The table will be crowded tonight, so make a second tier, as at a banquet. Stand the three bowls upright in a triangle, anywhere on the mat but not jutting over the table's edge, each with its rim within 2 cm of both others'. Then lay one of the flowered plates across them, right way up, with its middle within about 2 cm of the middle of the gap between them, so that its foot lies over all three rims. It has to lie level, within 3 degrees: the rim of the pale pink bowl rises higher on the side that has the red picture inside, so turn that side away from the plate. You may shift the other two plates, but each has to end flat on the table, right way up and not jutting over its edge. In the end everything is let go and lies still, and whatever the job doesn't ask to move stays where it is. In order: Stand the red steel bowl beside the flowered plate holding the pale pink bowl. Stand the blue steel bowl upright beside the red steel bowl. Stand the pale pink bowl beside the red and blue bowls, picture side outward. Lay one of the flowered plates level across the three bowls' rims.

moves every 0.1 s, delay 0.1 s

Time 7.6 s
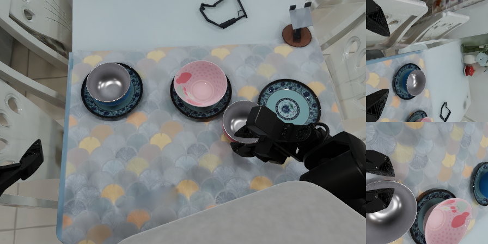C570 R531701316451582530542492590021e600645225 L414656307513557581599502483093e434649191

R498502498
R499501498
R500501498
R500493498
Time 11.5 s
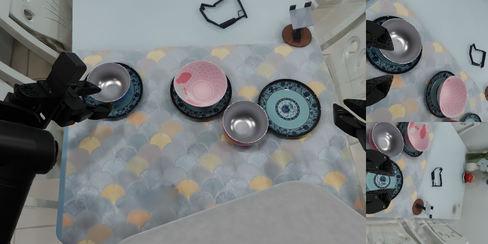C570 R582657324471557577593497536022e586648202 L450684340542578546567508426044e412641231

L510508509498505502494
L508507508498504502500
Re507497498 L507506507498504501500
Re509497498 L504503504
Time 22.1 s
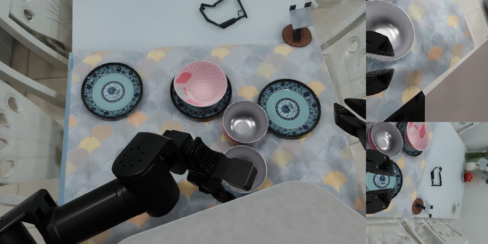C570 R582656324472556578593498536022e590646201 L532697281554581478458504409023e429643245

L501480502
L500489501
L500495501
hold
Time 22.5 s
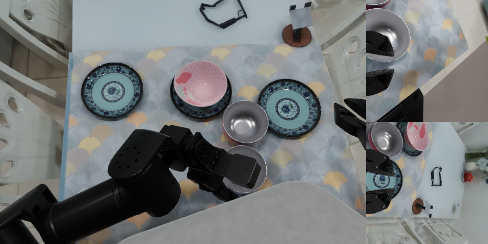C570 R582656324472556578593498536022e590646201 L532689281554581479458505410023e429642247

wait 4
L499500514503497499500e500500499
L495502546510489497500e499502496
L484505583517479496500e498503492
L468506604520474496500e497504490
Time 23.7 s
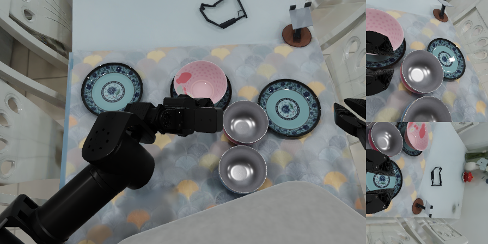C570 R582656324472556578593498536022e590646201 L516689332557574535500543410023e427644242

L496502503
L501502499
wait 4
L500507502
L501513505
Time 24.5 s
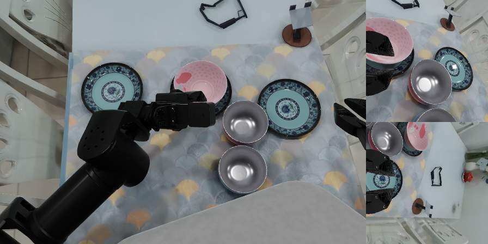C570 R582656324472556578593498536022e590646201 L513690336556573539503545411023e427644242

L500517507
L501517508
L500516509
L501514507
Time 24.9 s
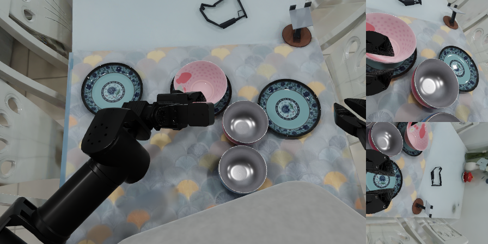C570 R582656324472556578593498536022e590646201 L513696338556573539503545411023e428644243

L500510505
L501507504
L501503503500501500478
L501500501500501500478
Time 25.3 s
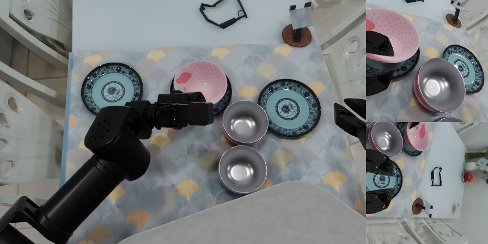C570 R582656324472556578593498536022e590646201 L513700340556573539503545411020e430644244

L500498501500500500485
hold
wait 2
L500491500
L500483500
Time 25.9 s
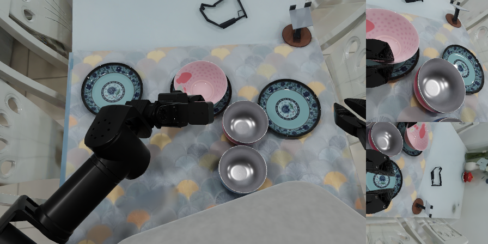C570 R582656324472556578593498536022e590646201 L513700340556574538503544410004e430644244

L501478502
L501476504
L500484504
L500491504
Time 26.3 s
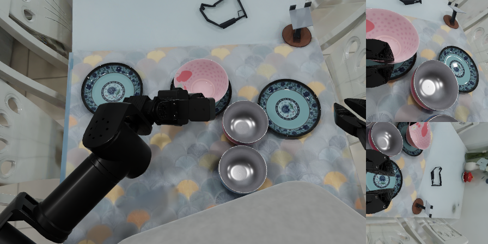C570 R582656324472556578593498536022e590646201 L514694339556574537503543410004e429644245

L500496503
L500496503
L500496503
L500496503
L500496503
L500497502
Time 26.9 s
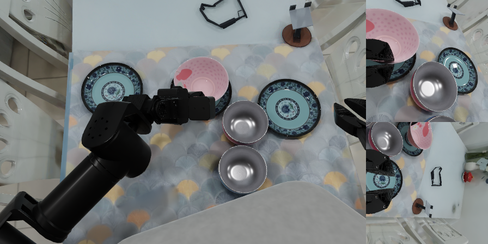C570 R582656324472556578593498536022e590646201 L513693340556574538503544410004e429644245

hold
hold
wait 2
L498495493500503500497
L496490486500506500497
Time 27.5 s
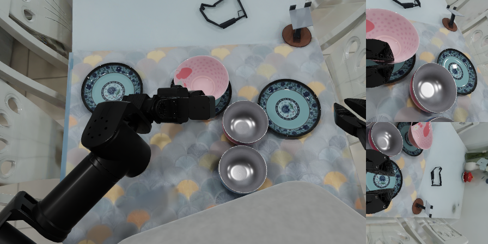C570 R582656324472556578593498536022e590646201 L513692340556574538502544410004e428643244

L492486476500509500497
L490486469499511500497
L493492480499507500497
L492495480500507500497
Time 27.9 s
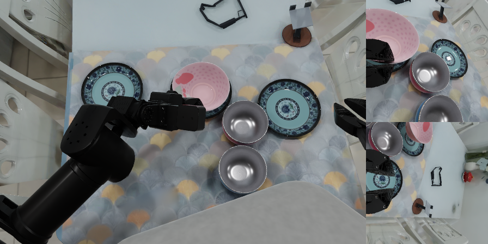C570 R582656324472556578593498536022e590646201 L511687331560574531491544411004e420641242

L491494470500511500497
L491497477499508500497
L491499478499507500497
L490500469500509500497
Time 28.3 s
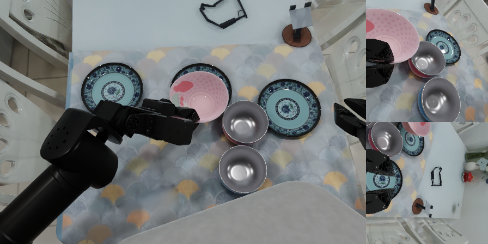C570 R582656324472556578593498536022e590646201 L508685323564573524481545412004e414639238

L492502476499506500497
L491503476499507500497
L490502469500510500497
L491504477499507501497
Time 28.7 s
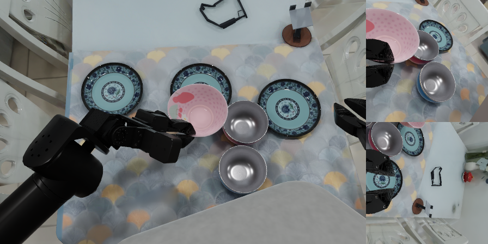C570 R582656324472556578593498536022e590646201 L504684312566573516471545416004e408637234

L492511479499509501497
L492515474499513500497
L491529480498510501497
L495536492498506501497
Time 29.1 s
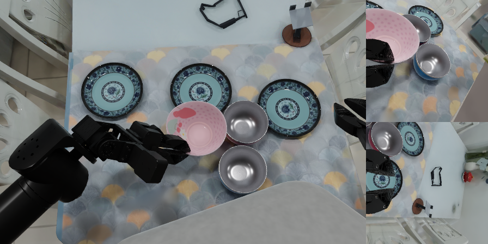C570 R582656324472556578593498536022e590646201 L501688303568573506459545421004e403634232

L499534497499503500497
L500528498
L500518498
L500511498
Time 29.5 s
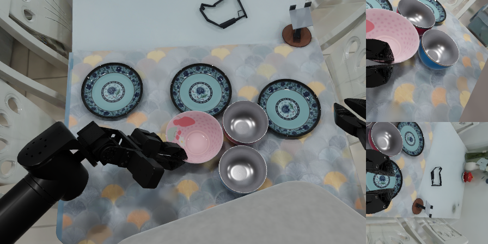C570 R582656324472556578593498536022e590646201 L500700302568574503455545423004e405635233

L501505498499500500520
L501503498499500500520
L501502498499500500517
L500502498499500500507
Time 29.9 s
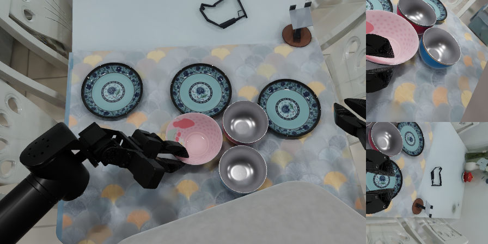C570 R582656324472556578593498536022e590646201 L501701302568573503455545423018e406635233

L500503498
L499503498
L499503498
L499502498
L498495496
L496487493
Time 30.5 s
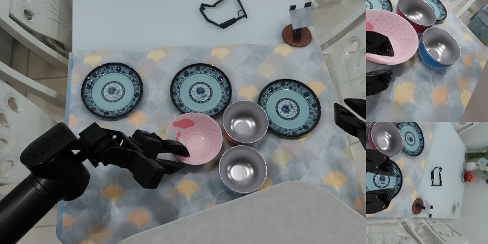C570 R582656324472556578593498536022e590646201 L501701302568573503455544422022e405635233

L495478491
L493474490
L494477491
L495483493
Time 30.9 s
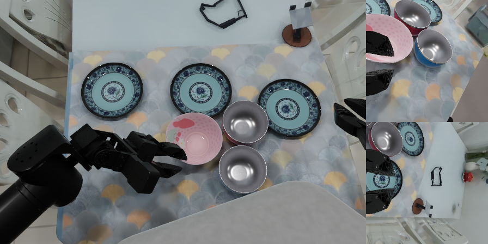C570 R582656324472556578593498536022e590646201 L499694299568573502455544422022e402633230

L497491497
L499496499
hold
hold
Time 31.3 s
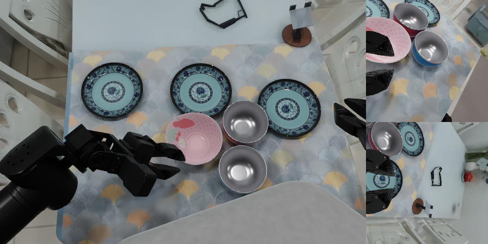C570 R582656324472556578593498536022e590646201 L498690297568573503455544422022e399631229

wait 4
L498498508502500501500
L496495516505500501500
L493493527509500500500
L492492533510500500500
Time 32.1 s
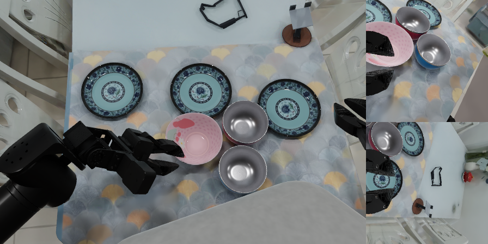C570 R582656324472556578593498536022e590646201 L497688301567574506455548425022e399631230

L490494537510500501500
L492494538511500501500
L491497538511500501500
L491498537511500500500
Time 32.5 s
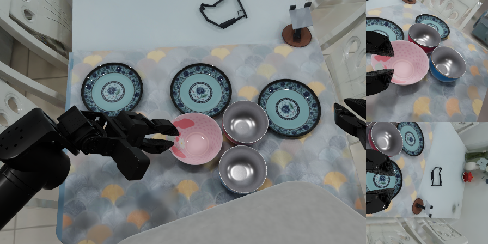C570 R582656324472556578593498536022e590646201 L494686314567572516454558433022e400630234

L491499537511500500500
L491500536510500501500
L492505535511500501505
L492510534513501501505
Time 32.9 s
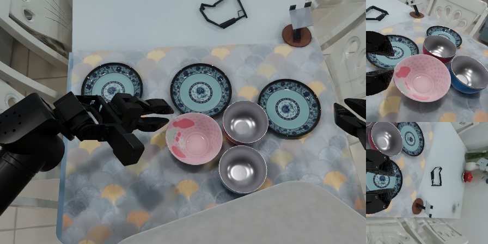C570 R582656324472556578593498536022e590646201 L490686329567569528454568443023e403630239

L494521526513501501500
L495525519512500501500
L498520508506500501500
L500518502504501500500
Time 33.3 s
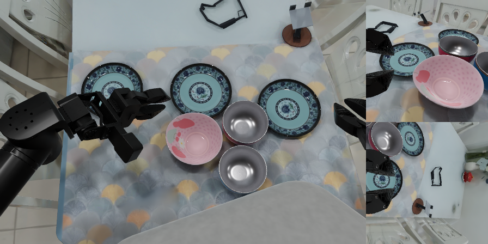C570 R582656324472556578593498536022e590646201 L488692340566564540453576456027e405631242

L501517501505501500500
L500519499504500501500
L501515499503500500500
L501512499502500500500
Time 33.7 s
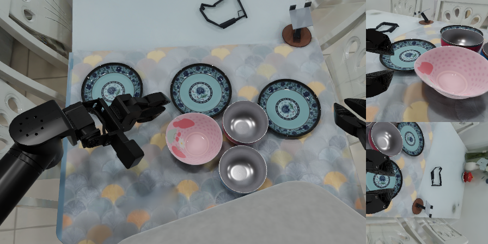C570 R582656324472556578593498536022e590646201 L488698340566561543452579461027e407632242

L501510499502500500500
L502509499
L501509498501501500500
L500508499502501500500
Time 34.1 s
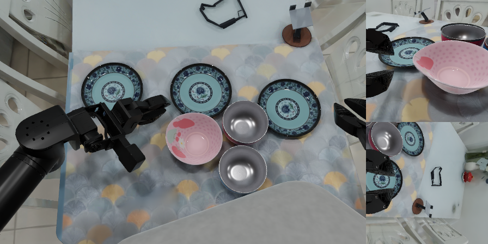C570 R582656324472556578593498536022e590646201 L488702341566560545452580464027e408633241

L500508499
L501507499501500500500
L502504498
L501502498
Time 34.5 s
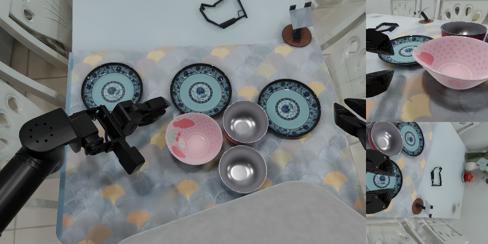C570 R582656324472556578593498536022e590646201 L488704341566558547452581466027e408634241

L501501499
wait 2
L506505502
L510508506
L514511508500500500493
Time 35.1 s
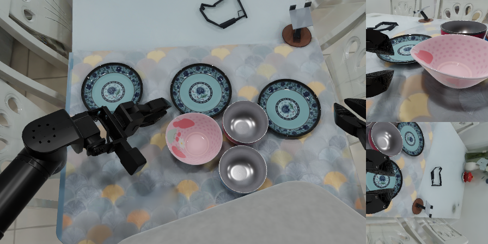C570 R582656324472556578593498536022e590646201 L489705341566559546452581466027e410635242

L513511509500500500493
L513510508500500500490
L511509508500500500493
L508507506
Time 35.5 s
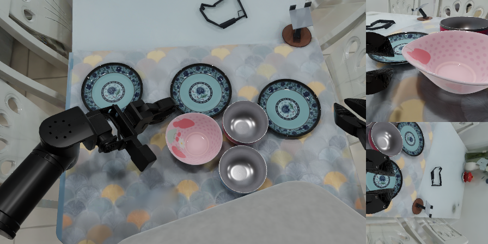C570 R582656324472556578593498536022e590646201 L494709344567558546452581466019e415636246

L505505504
L502502502500500501484
L501501501500500500484
L500500501500500500490
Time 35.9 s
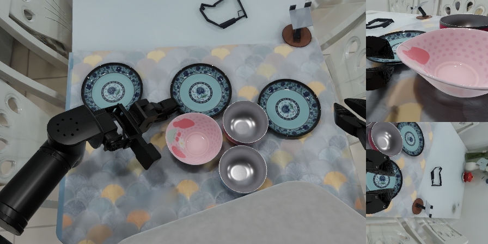C570 R582656324472556578593498536022e590646201 L496711345566559546452581466008e417637247

hold
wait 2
L500491505
L499483509
L499478511
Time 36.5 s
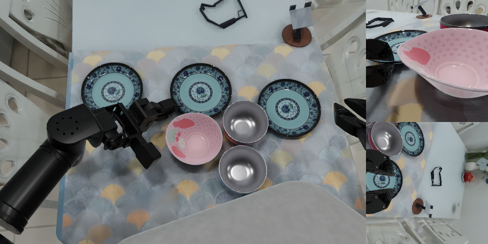C570 R582656324472556578593498536022e590646201 L496710345566560546451580465004e417636248

L499476513
L500485508
L501491505
L500496502
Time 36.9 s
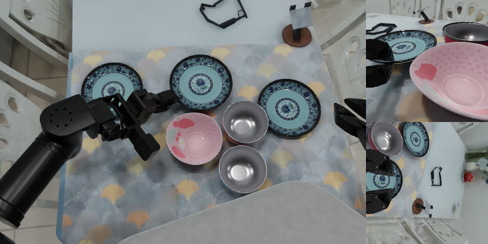C570 R582656324472556578593498536022e590646201 L496705348566559546451580466004e416635249

L500496501
L501496502
L501497502
L500498501
L500498501
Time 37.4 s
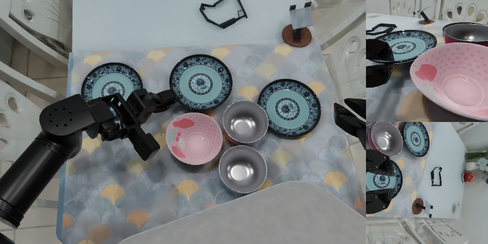C570 R582656324472556578593498536022e590646201 L496704349566559546452581466004e416635249

hold
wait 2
L500490500500503500498
L501481500500505500498
L501468497501509501498
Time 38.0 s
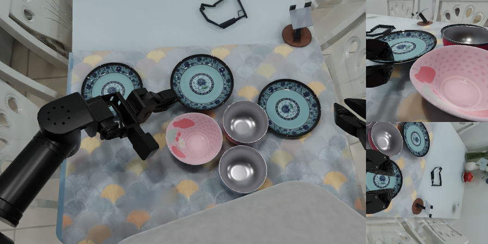C570 R582656324472556578593498536022e590646201 L496702348568559544451581467004e415634250

L503461490501513501498
L506466481501514501498
L508477475500513501498
L507491480500508501498
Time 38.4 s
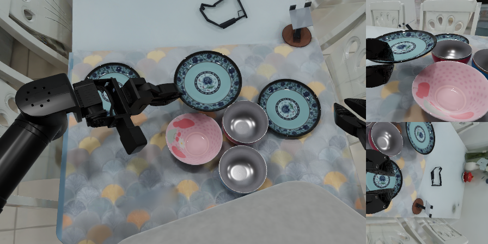C570 R582656324472556578593498536022e590646201 L498688343574559533446581476004e411629253

L508498478500507500498
L510500470500509501498
L508502475499507501498
L508503476499507501498
